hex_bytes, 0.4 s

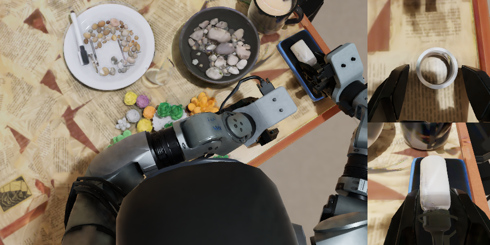R 244 705 247, -48 50 72, 84 1 55, 26. L 157 713 137, 56 77 30, 48 -1 -88, 56. Camera 732, 0 98 17, 100 0 0

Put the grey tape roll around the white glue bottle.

9047BF6CF97E6C96EFD018547EF6407FB8078064E0
